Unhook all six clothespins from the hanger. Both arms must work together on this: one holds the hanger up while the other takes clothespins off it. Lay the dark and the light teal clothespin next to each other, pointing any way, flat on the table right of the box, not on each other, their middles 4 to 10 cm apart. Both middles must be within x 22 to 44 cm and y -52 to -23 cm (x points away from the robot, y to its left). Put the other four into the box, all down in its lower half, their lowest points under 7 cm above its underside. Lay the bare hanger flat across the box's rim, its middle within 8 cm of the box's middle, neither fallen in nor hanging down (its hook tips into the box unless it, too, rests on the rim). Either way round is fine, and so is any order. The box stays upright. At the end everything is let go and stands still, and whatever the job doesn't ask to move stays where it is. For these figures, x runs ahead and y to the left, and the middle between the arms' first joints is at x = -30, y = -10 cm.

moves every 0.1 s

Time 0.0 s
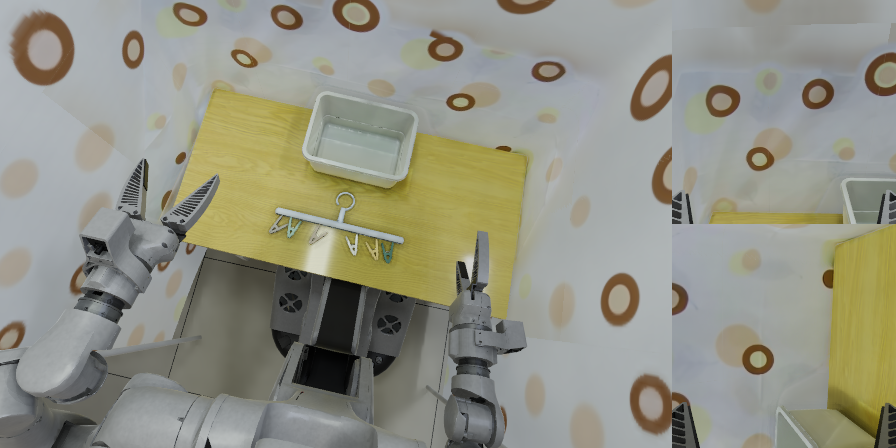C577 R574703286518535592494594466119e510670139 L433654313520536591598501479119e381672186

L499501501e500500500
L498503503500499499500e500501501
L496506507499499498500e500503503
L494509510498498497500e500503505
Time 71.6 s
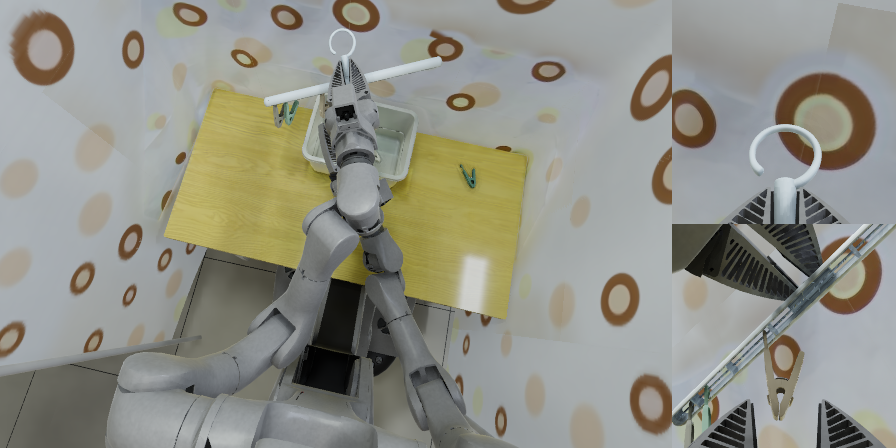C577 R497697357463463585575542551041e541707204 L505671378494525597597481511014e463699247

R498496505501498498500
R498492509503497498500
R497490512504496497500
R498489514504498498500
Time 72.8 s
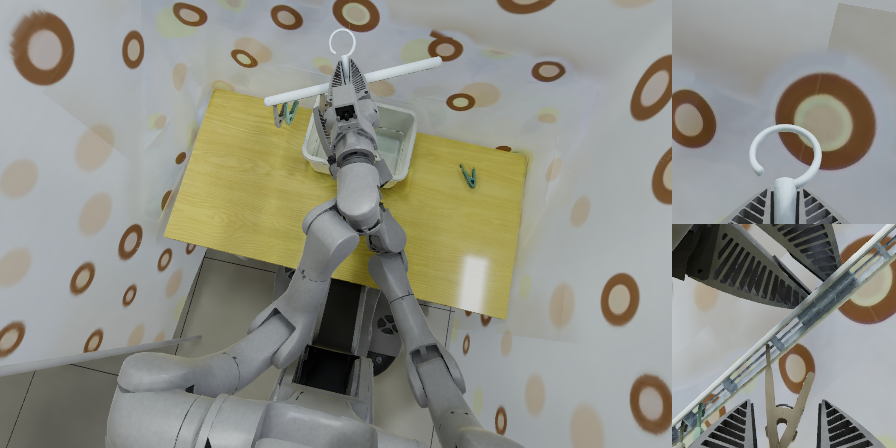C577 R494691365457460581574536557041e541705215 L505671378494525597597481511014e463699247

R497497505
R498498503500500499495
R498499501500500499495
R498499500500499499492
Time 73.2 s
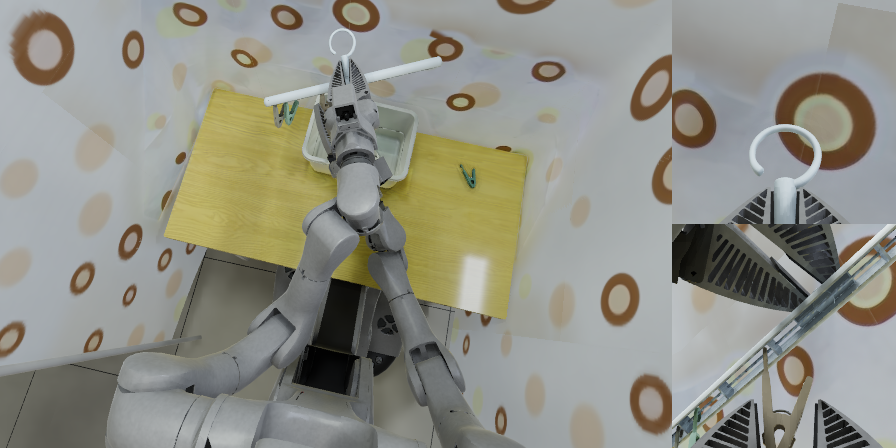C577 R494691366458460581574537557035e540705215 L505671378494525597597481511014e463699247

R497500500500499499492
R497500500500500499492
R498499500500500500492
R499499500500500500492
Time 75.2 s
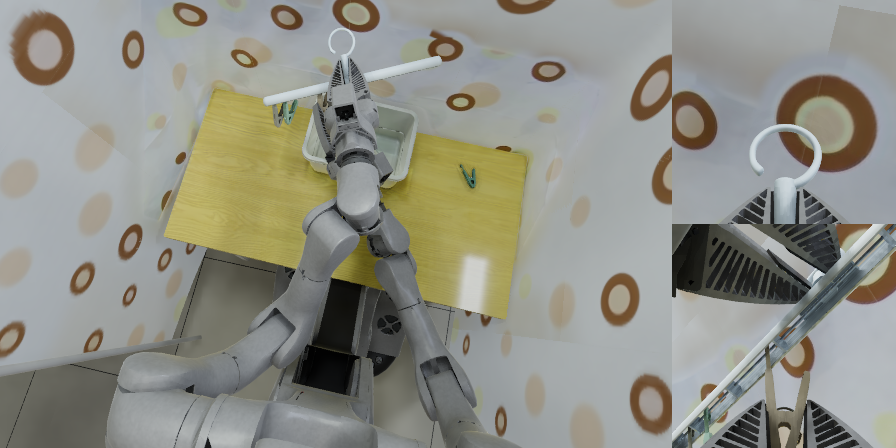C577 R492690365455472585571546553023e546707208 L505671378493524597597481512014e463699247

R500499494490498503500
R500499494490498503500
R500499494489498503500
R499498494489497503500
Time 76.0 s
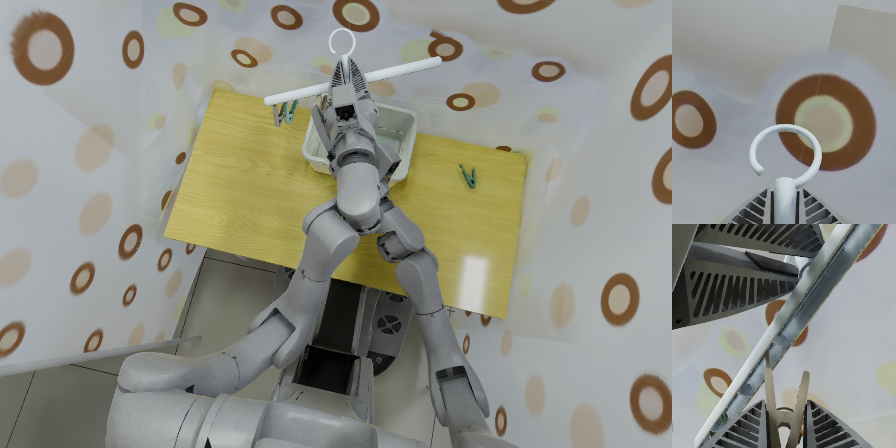C577 R491689362449492585561567543023e552708206 L505671378493525597597481512014e463699247

R498495499496493507500
R498494499498491510500
R499496499499490511500
R500497500499490512500
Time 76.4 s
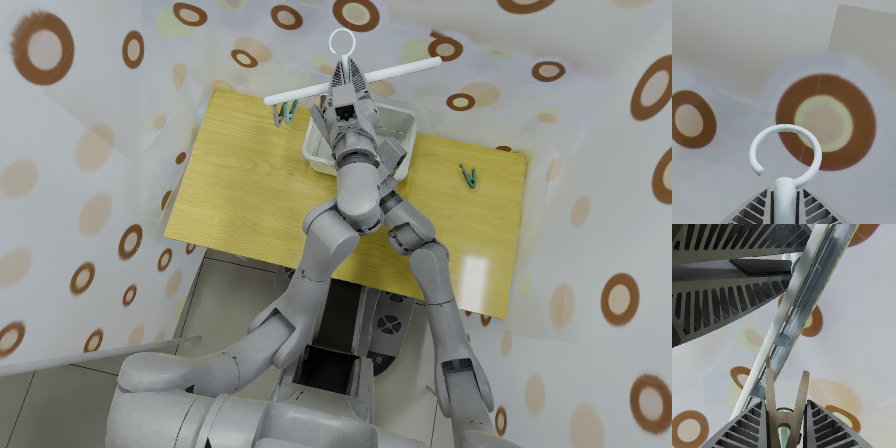C577 R489688361439487578545576547023e554707211 L505671378493525597597481512014e463699247

R500497500499490512500
R500497501499491512500
R500497501499491512500
R501497501499490512500
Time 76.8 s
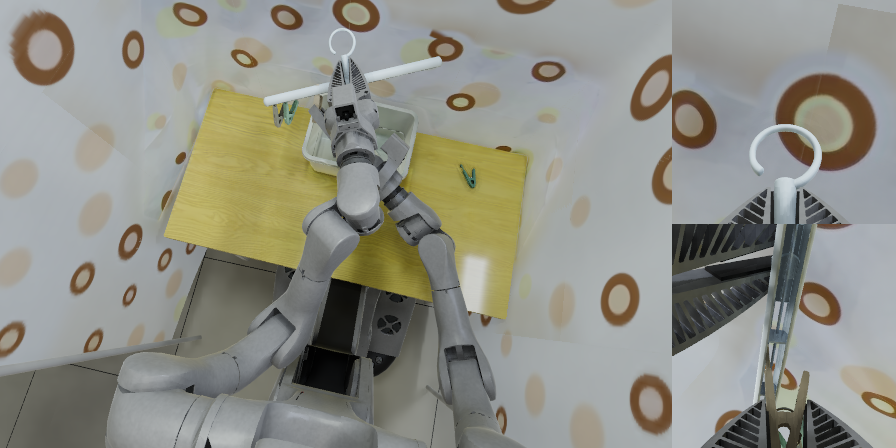C577 R489687360432477569524583551023e555705218 L505671378493525597597481512014e463699247

R501496501499490512500
R501496501500490513500
R499497500500491512500
R500498500499492510500
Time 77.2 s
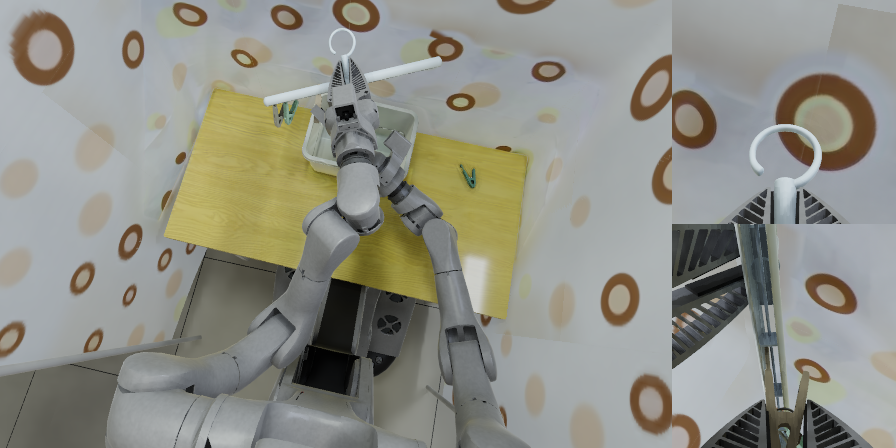C577 R489687360428466561505585552023e555702226 L505671378493525597597481512014e463699247

R500498498499495506500
R501499498
R501500496
R501501495
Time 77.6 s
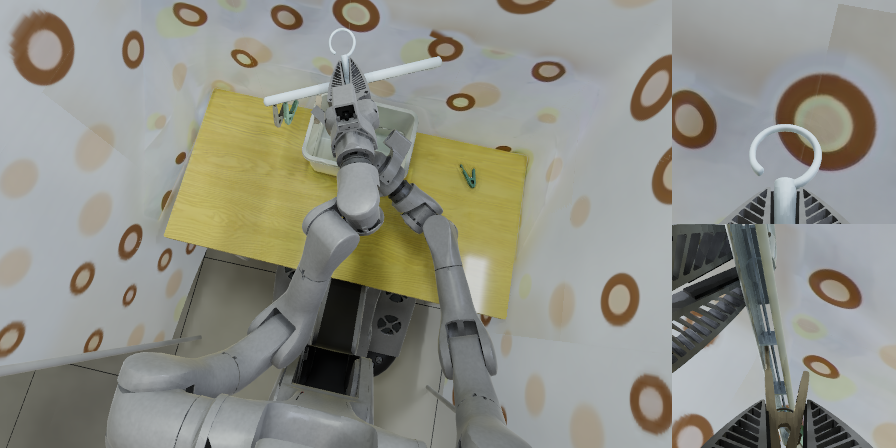C577 R489687359427463558498585552023e555701229 L505671378493525597597481511014e463699247

R502503494
R502503494
R502502495
R502502495
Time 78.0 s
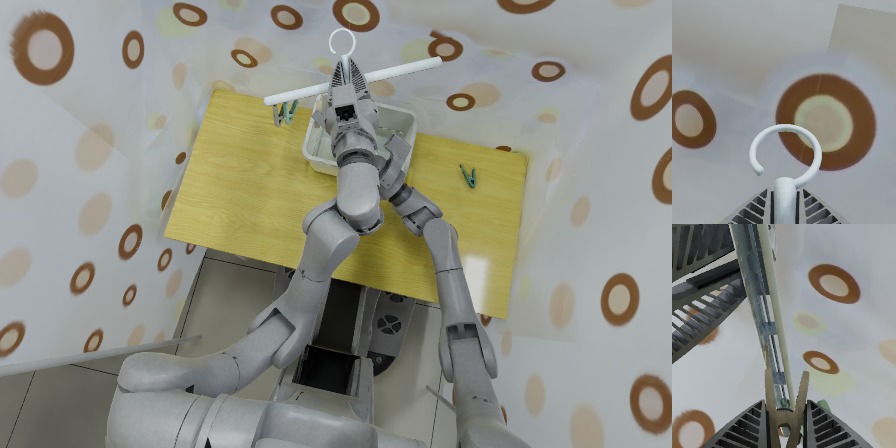C577 R489688357427463558498586552023e556701227 L505671378493525597597481511014e463699247

R503502495
R503502495
R503502495
R504502495
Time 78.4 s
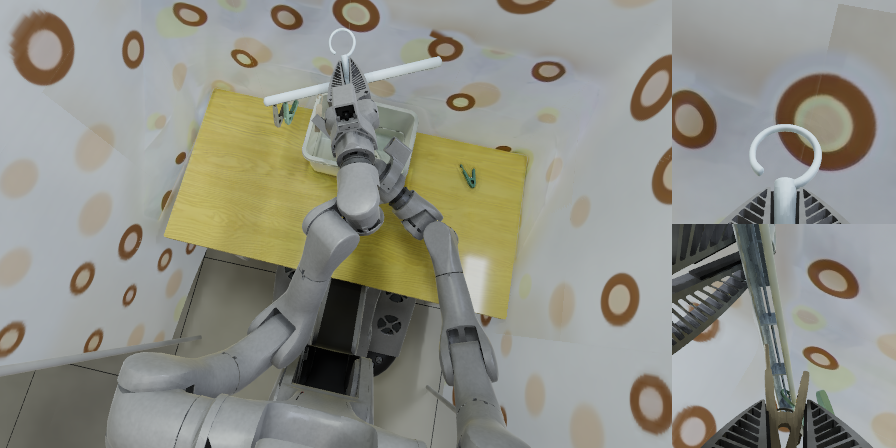C577 R489689355427463558498586552023e556702226 L505671378493525597597481511014e463699247

R504502495
R504502496
R504502496
R505502496
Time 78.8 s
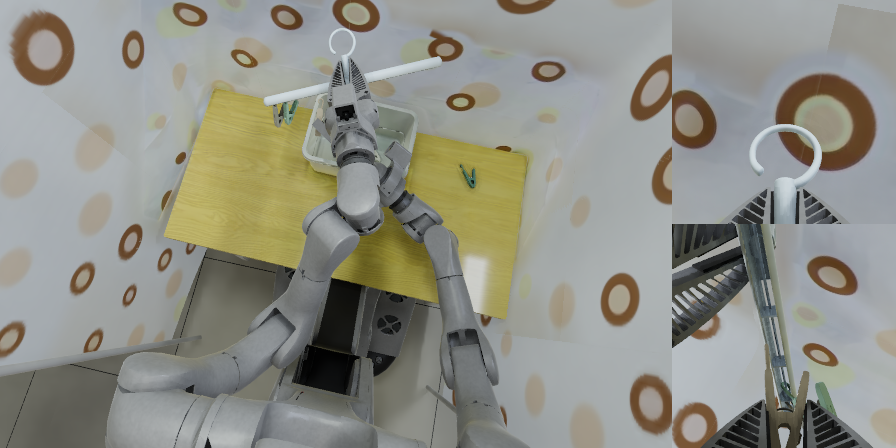C577 R489690354427463558498586552023e556703224 L505671378493525597597481511014e463699247

R505502496
R504501498
R503500499
R503500500
R503500500
R503500500
R502500500
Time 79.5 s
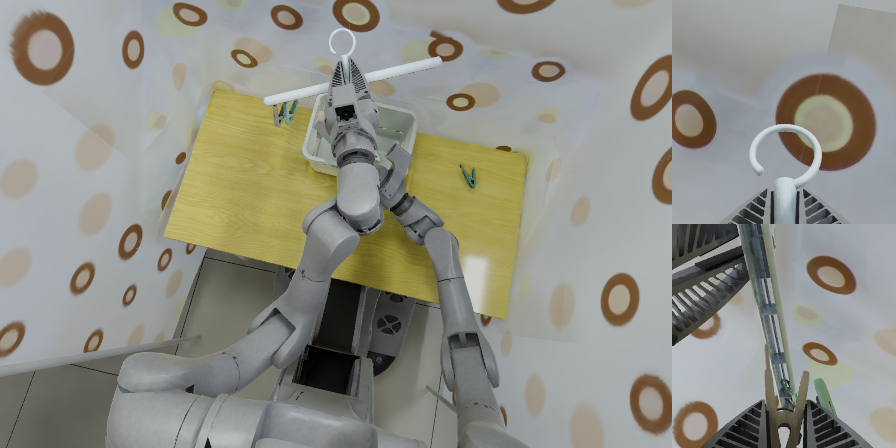C577 R490691353427463558498586552023e557703223 L505671378493525597597481511014e463699247

hold
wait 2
R497499499501498498500e502498504
R486500496504494491500e508494514
R475506493507488481500e517486527
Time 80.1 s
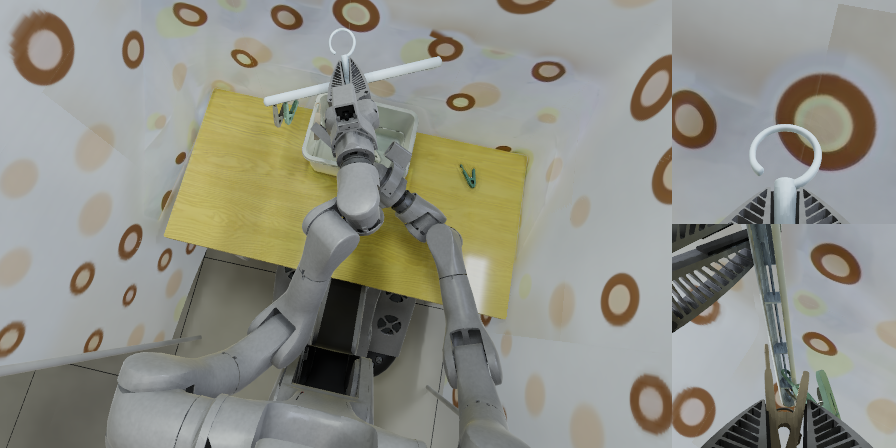C577 R487692351421468552502584555023e559701227 L505671378493525597597481511014e463699247

R475514492509484472500e524478538
R489523496509483465500e530469545
R511531504508485461500e533461547
R539534515507489459500e534455545
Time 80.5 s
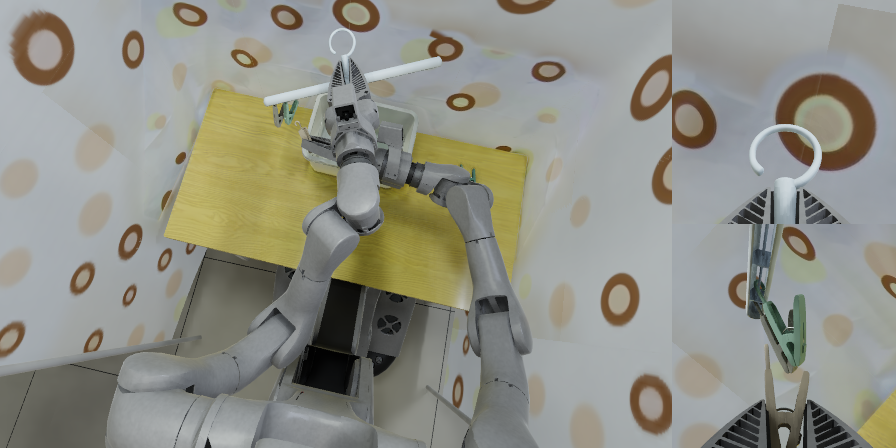C577 R485705349405508530527570566023e570689242 L505671378493525597597481511014e463699247

R564530525505494459500e533451541
R581520530503498462500e530450534
R585507531502502468500e526454526
R574498527502504476500e520464518
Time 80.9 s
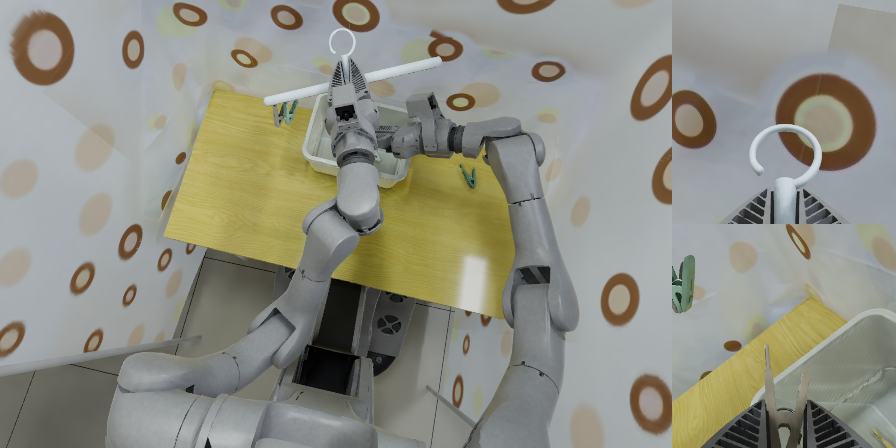C577 R514714359419551529555547569023e581673254 L505671378493525597597481511014e463699247

R549495518502503485500e512477510
R522497508501502493500e505490504
R507499502
R502501500
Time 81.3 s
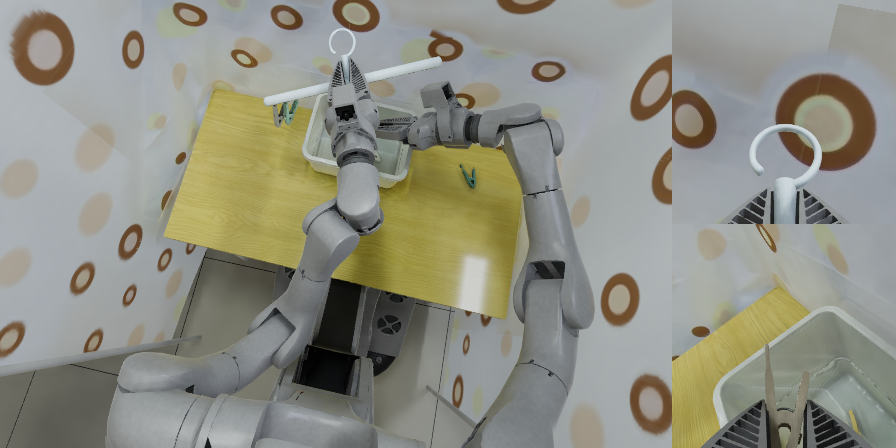C577 R522713362425558531560541569023e584668256 L505671378493525597597481511014e463699247

R502501501
R502502501
R502502500
R502502500
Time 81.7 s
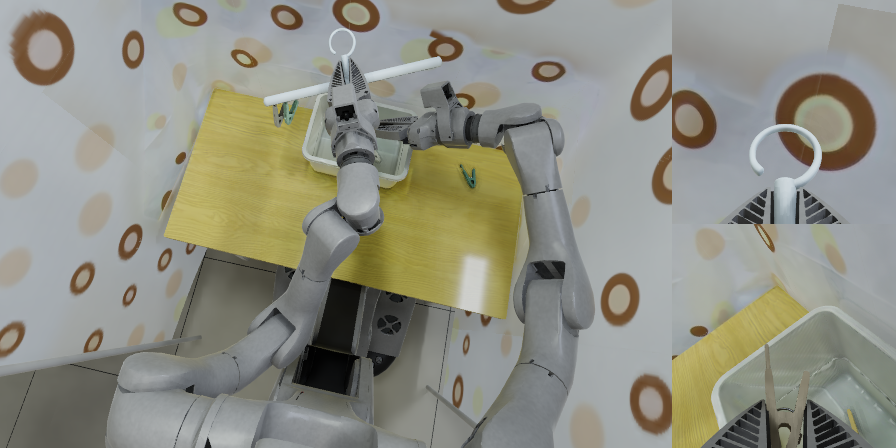C577 R523713362425558532561541568022e584668256 L505671378493525597597481511014e463699247

hold
hold
R499508503500499498500e497499503
R496527509503497492500e490500506
R490545516507493485500e481501509
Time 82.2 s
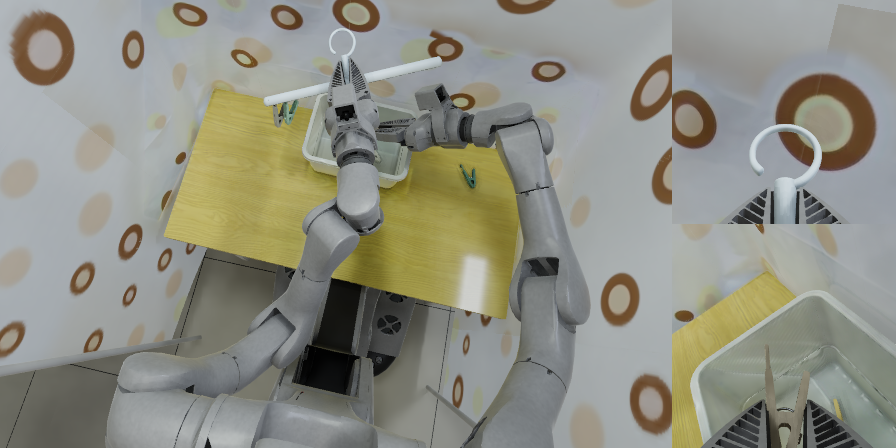C577 R523722364430564531562533571022e581668257 L505671378493525597597481511014e463699247

R486559520511488478500e474501512
R484561521515484474500e469500513
R485554521517480473500e468499512
R486546518516477473500e468497512
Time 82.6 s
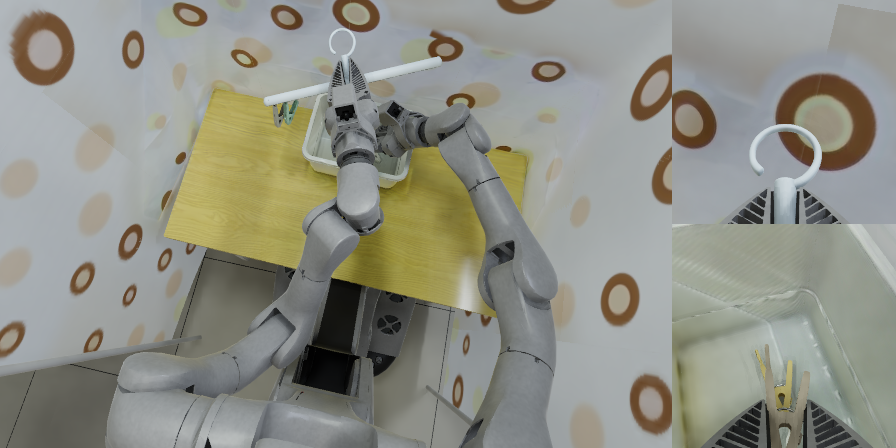C577 R520747370449580531552500585022e571669261 L505671378493525597597481511014e463699247

R488533517515477475500e471495511
R489519514512480481500e478495508
R492508509508487489500e486496505
R495499506504495496500e494498502
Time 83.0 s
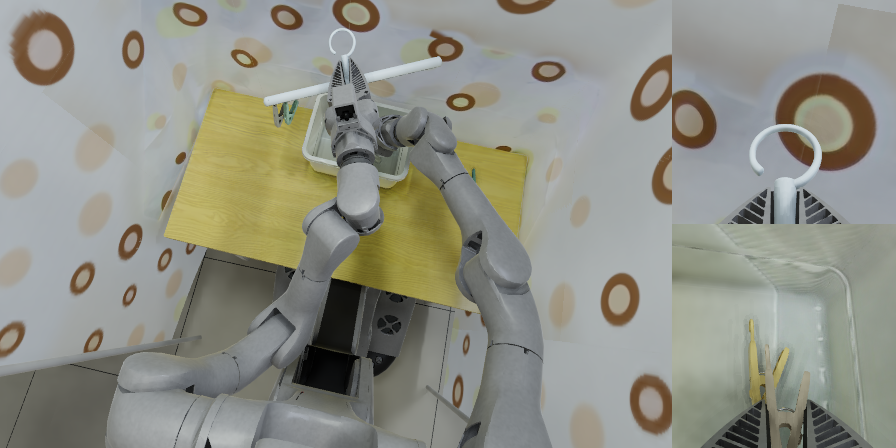C577 R518758375464587533525474593022e562668264 L505671378493525597597481511014e463699247

R497499501
R497499500
hold
hold
hold
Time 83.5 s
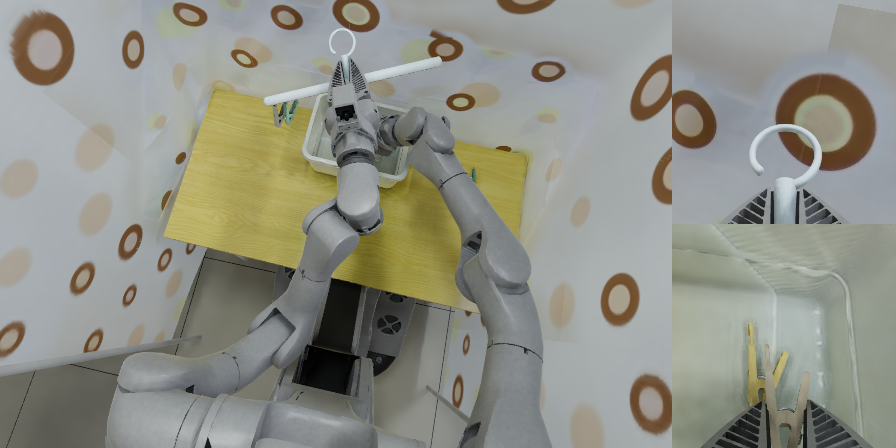C577 R517757376465587534523473593022e562668264 L505671378493525597597481511014e463699247

R500500500500499500514
R500500500500499500513
R499500499500500500508
hold
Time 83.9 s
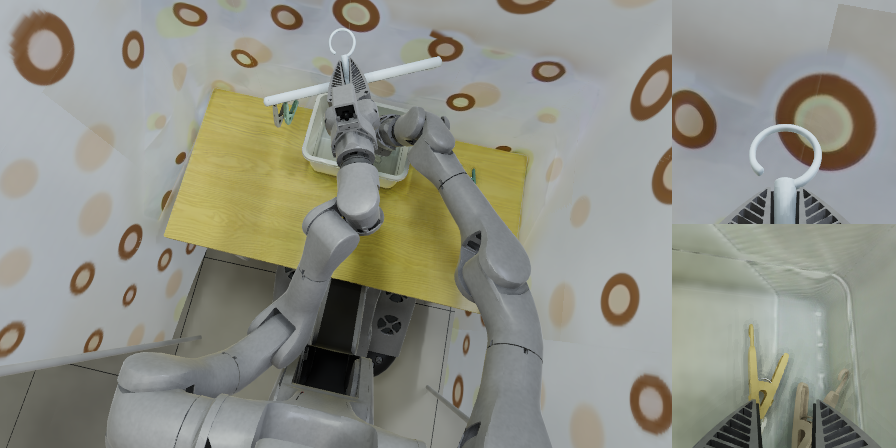C577 R517757376465587534523473593035e562668264 L505671378493525597597481511014e463699247

hold
hold
hold
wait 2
R496493499500500502500
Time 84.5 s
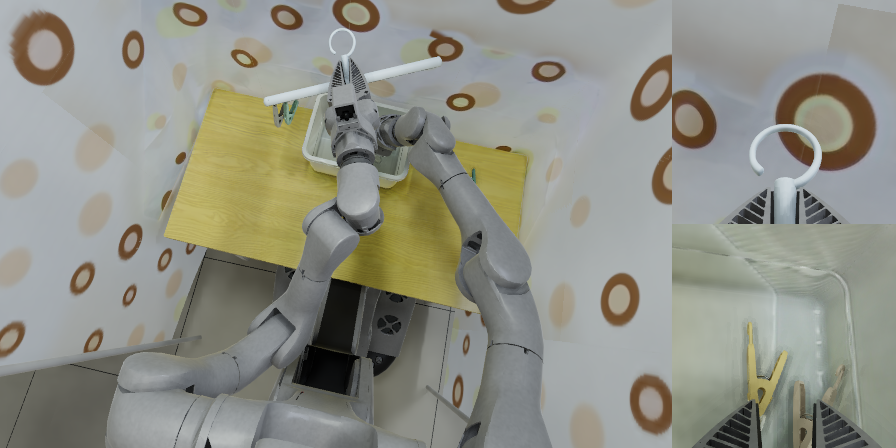C577 R517757376465587534523473593035e563668264 L505671378493525597597481511014e463699247

R493486499500500503500
R488471497501500506500
R483459496502500509500
R484455496502500511500
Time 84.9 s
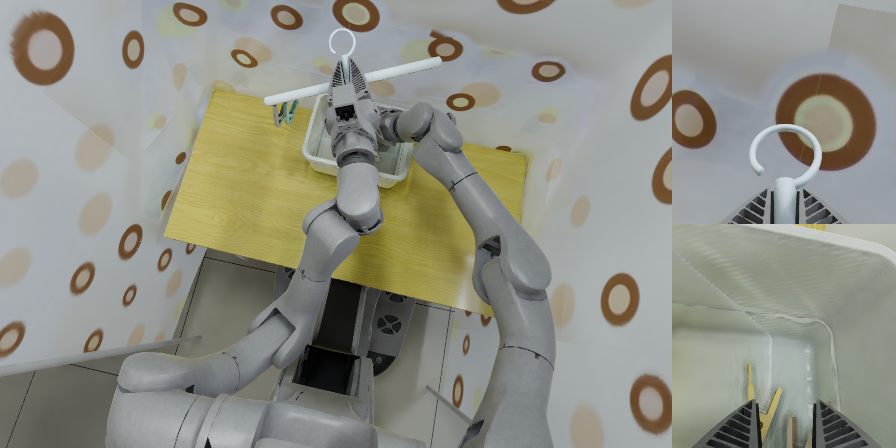C577 R512746375458583536524473593035e569667263 L505671378493525597597481511014e463699247

R485457494502500511500
R489465493503500513500
R492473493503501516500
R497482493503501517506
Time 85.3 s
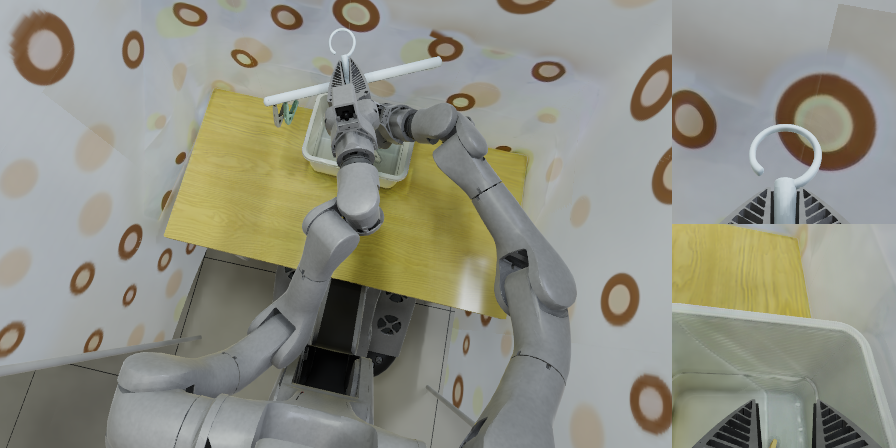C577 R506729373441570540531474591036e579670257 L505671378493525597597481511014e463699247

R499486492504500518506
R499488492504500518505
R499488492504500518500
R499488492504500519500
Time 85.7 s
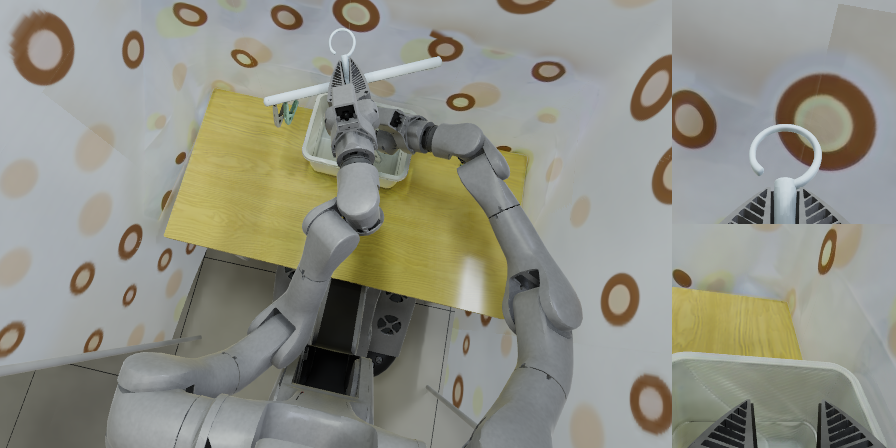C577 R506723371427553543536476590041e583676250 L505671378493525597597481511014e463699247

R500488493504500519500
R499489492503500518500
R498488493503500517500
R498491494502499512500
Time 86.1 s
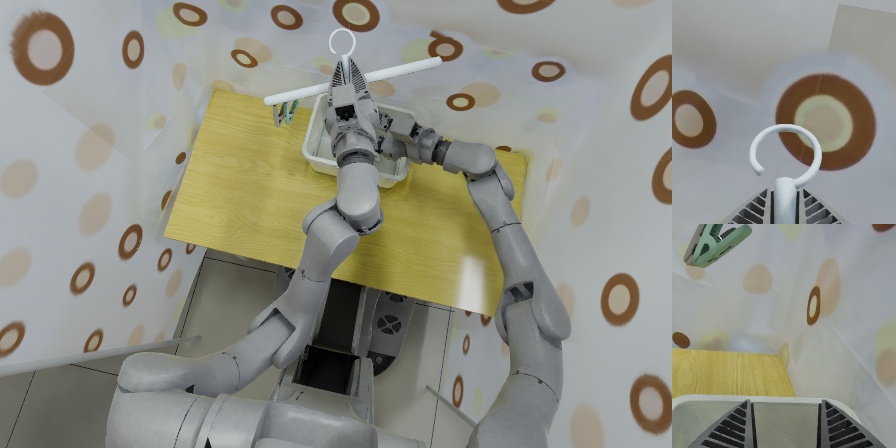C577 R506717369416529546542481589041e581682245 L505671378493525597597481511014e463699247

R498494496501499508500
R498494499501500505500
R498497500
R499497500
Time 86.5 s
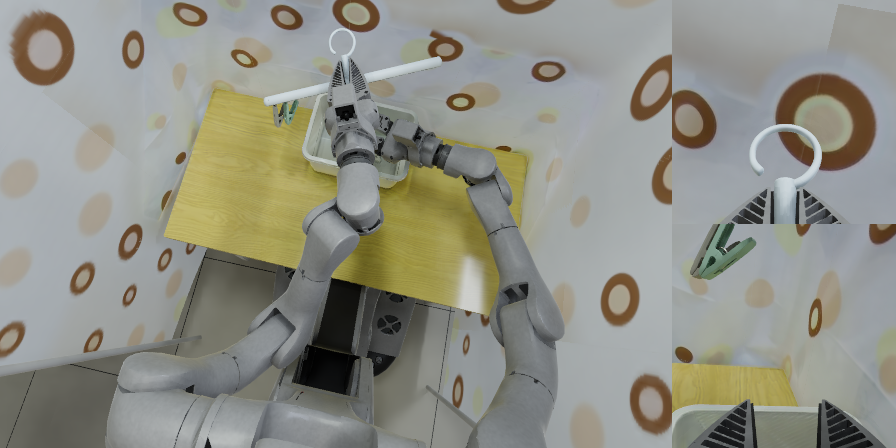C577 R505717368414524546542482589041e580684244 L505671378493525597597481511014e463699247

R500496501
R500496501
R500496501
hold
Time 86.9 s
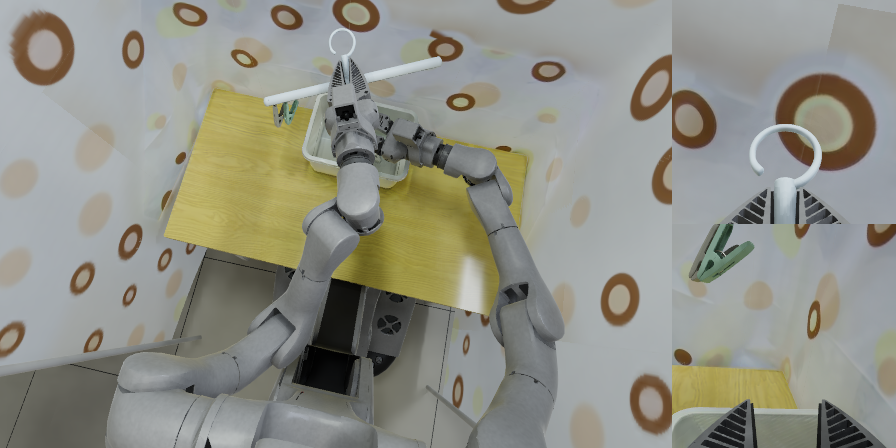C577 R505716368414524546543482589041e579684244 L505671378493525597597481511014e463699247

hold
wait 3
R490501498501500502500e496505497
R466501492502502509500e485517489
R439499485503505518500e471531476
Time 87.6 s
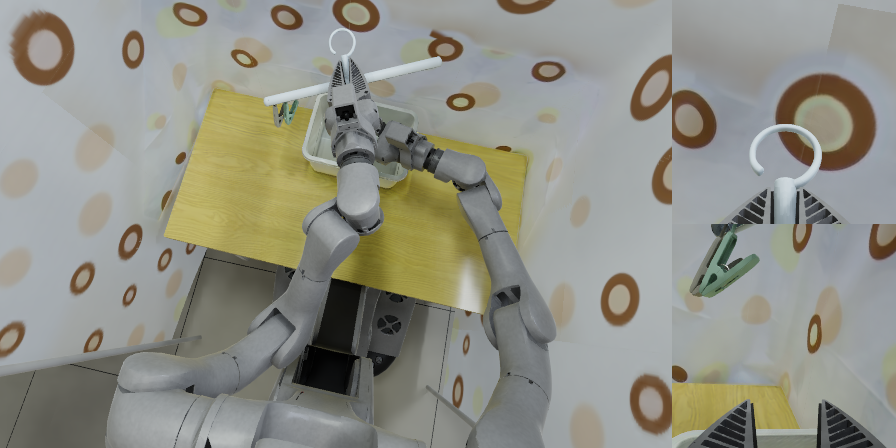C577 R500715368414518548545482587041e577686243 L505671378493525597597481511014e463699247

R422493476502508526500e458540464
R425483472500513532500e448542453
R443476472497518536500e443538444
R469476475494521537500e442529440
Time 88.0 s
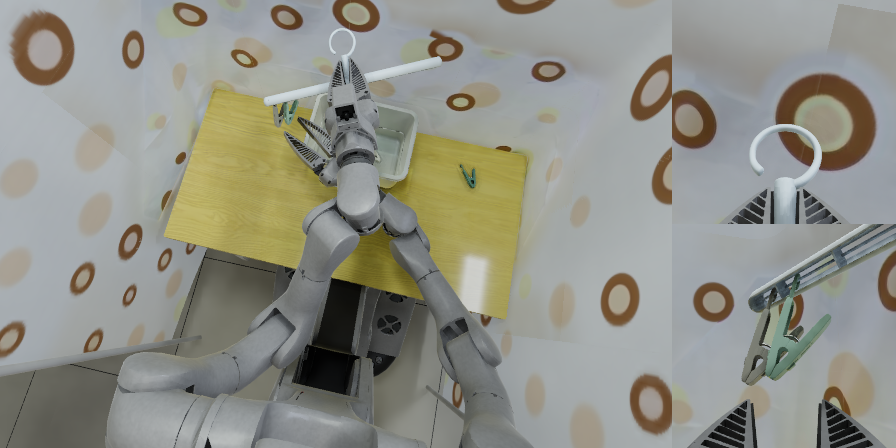C577 R474707360425482564564504576041e558702226 L505671378493525597597481511014e463699247

R494482480491522533500e448519444
R508490485491519526500e459510453
R509498489494512517500e474504470
R504501494497505507500e488501487
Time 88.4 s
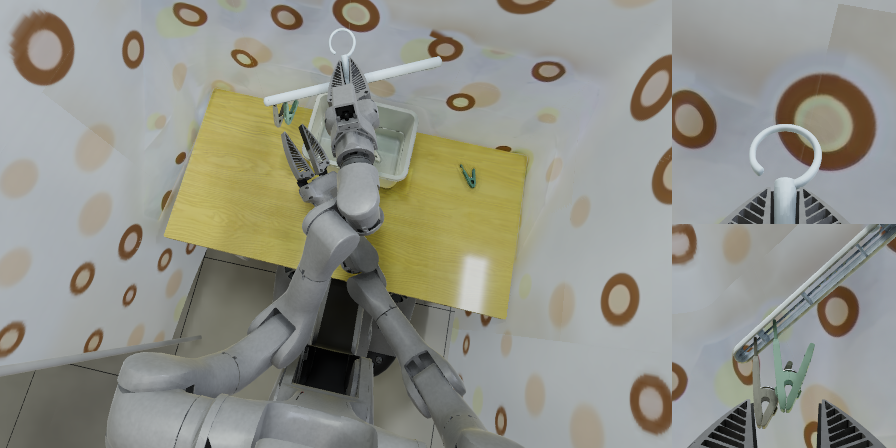C577 R475702354455466583574538556041e541707209 L505671378493525597597481511014e463699247

R501501498
hold
R498502500
R498502500
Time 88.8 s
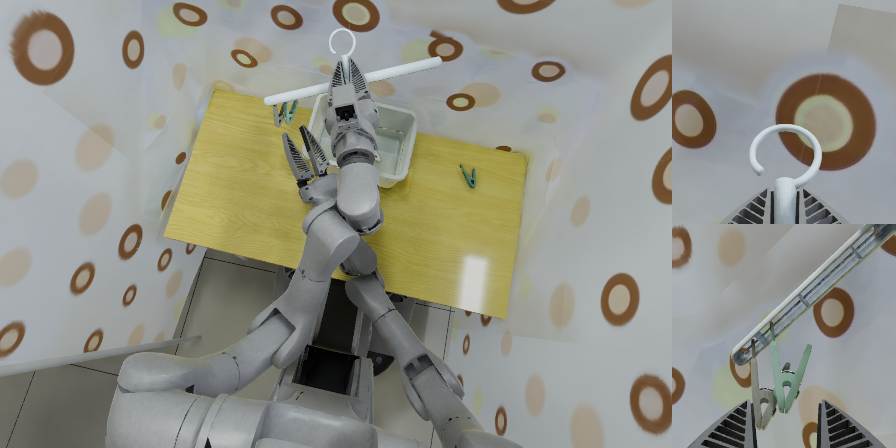C577 R475702354456467583574539555041e541707207 L505671378493525597597481511014e463699247

R498502500
R499501500
hold
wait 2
R500498502
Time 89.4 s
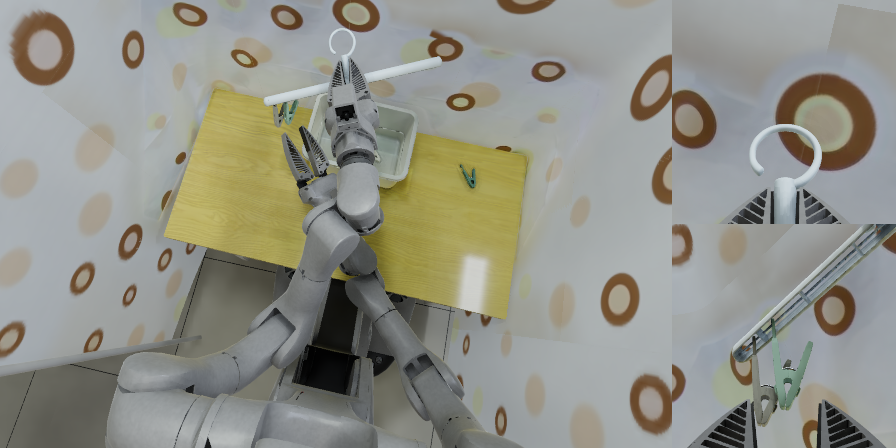C577 R475702354456467583574539555041e541707208 L505671378493525597597481511014e463699247

R500497503501500500500
R501492506503499501500
R501489509504498501500
R503488511503499501500
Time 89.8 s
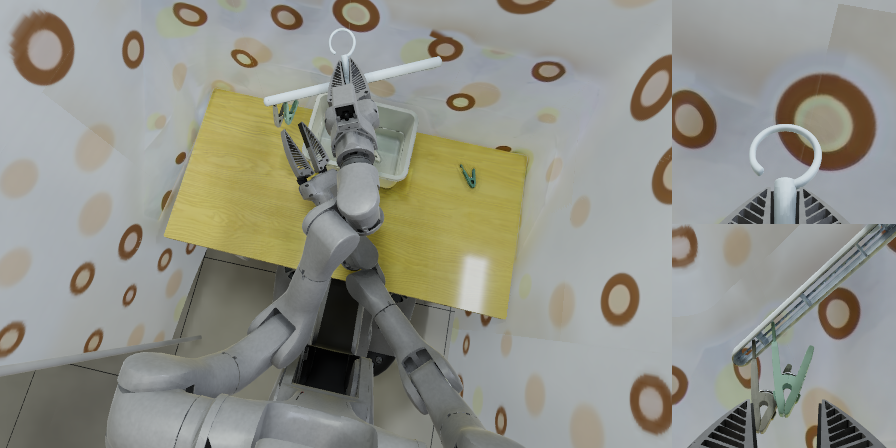C577 R475701357454465582573537557041e540706211 L505671378493525597597481511014e463699247

R502488511503499501500
R500489510
R499489511
R498491509
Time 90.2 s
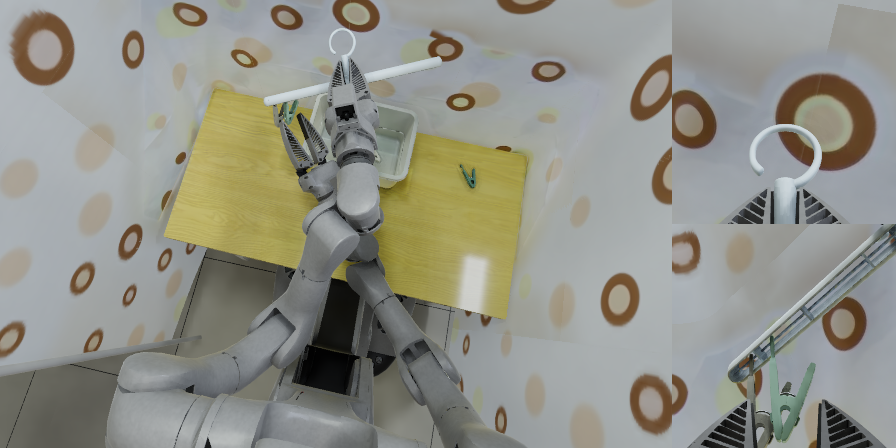C577 R474697360453463580573536559041e539705215 L505671378493525597597481511014e463699247

R499494507
R499496506
R499496506
R500497504
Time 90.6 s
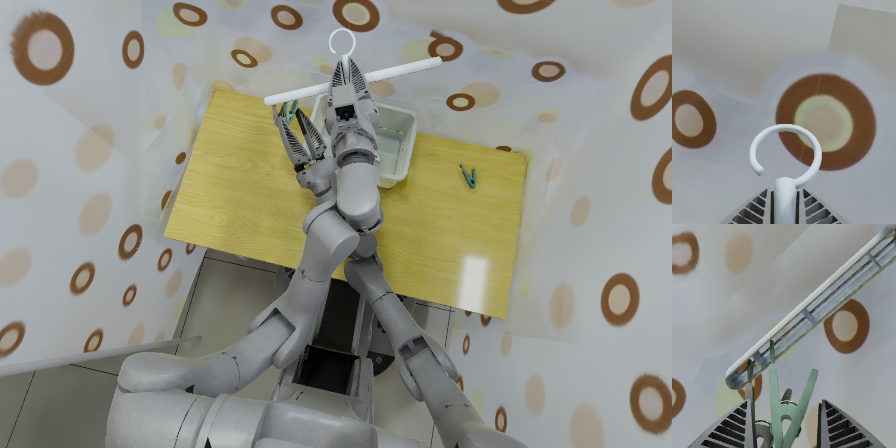C577 R473696362453463580573536559041e538704217 L505671378493525597597481511014e463699247

R501497504
R500497505
R500498504500500501495
R501498503500500501495
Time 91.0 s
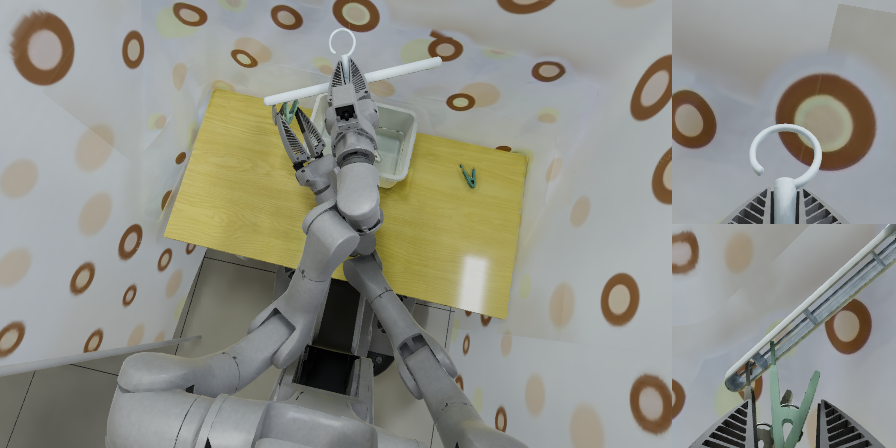C577 R472696363453463580572536559039e537704218 L505671378493525597597481511014e463699247

R502498502500500500492
R503498502500500500492
R503499502500501501492
R502499501500501501492
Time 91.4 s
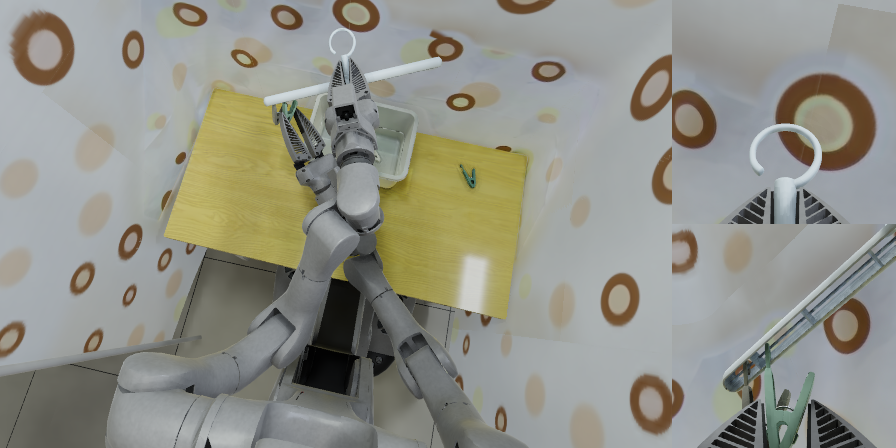C577 R473696363453463580573536559027e537704218 L505671378493525597597481511014e463699247

R501498500500500501492
R501499500500500500492
R500500500500500500495
R500500500500500500495
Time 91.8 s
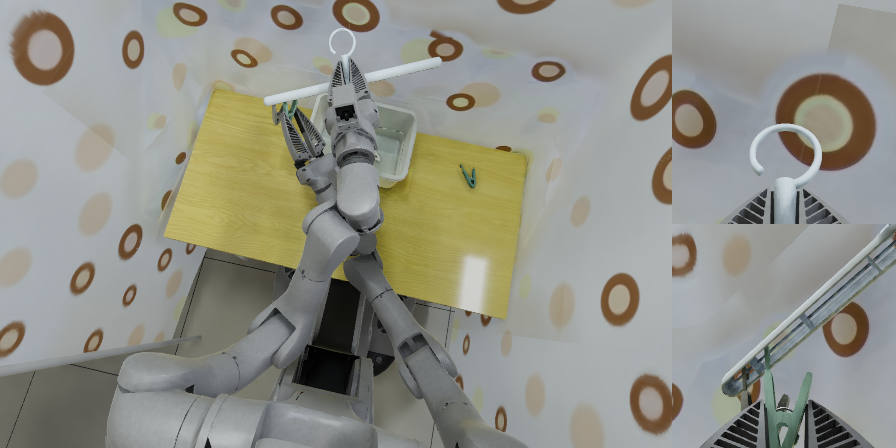C577 R473695363454462580573536559024e538704218 L505671378493525597597481511014e463699247

R500500500500500500506
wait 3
R500500499497499501500
R500499498494499501500
R500500495491499502500
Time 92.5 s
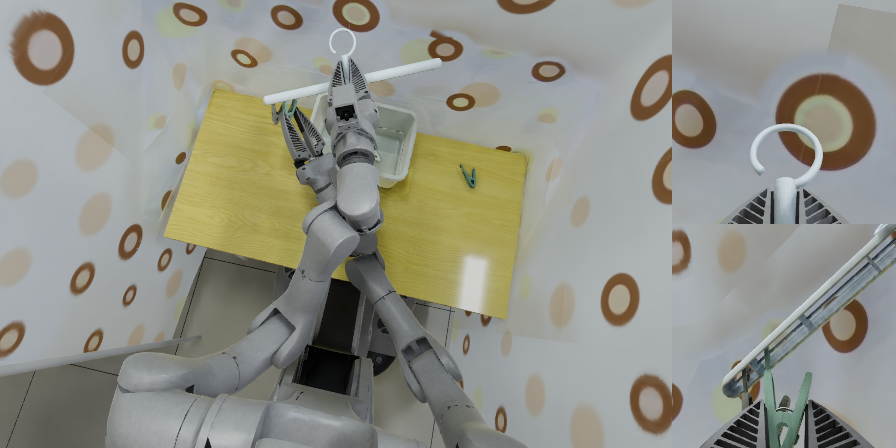C577 R473694363453466582572540557024e540705215 L505671378493525597597481511014e463699247

R500499494489498503500
R499499493489498503500
R500499493490498502500
R500499494489498503500
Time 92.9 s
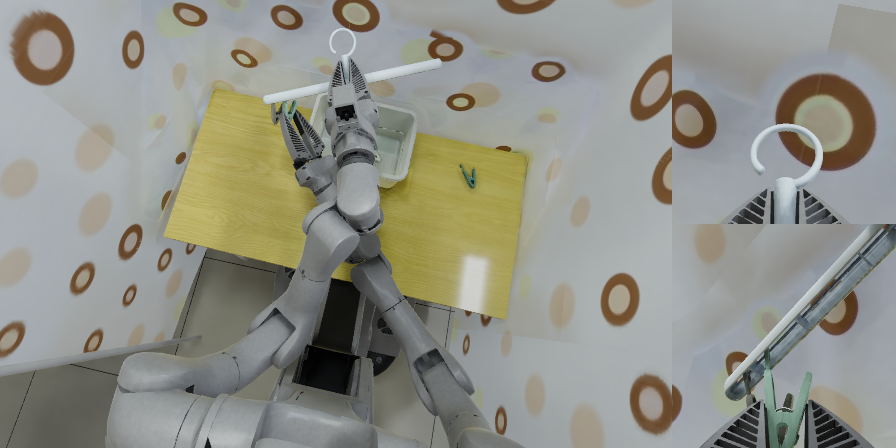C577 R473694362453476585569550553024e546707210 L505671378493525597597481511014e463699247

R500499494490498503500
R500498495490498503500
R500498496489497504500
R499498496491497503500
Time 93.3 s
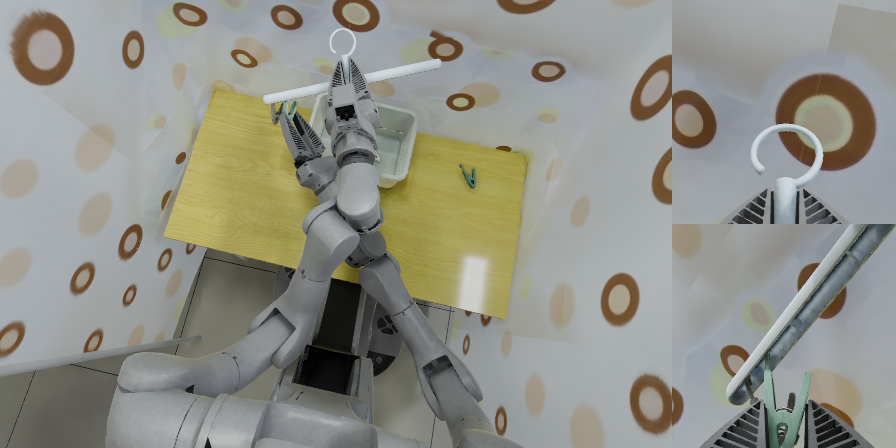C577 R473693360451487586564561546024e550707208 L505671378493525597597481511014e463699247

R500497497493496504500
R500496498493495506500
R500496499494496505500
R499497499497494507500
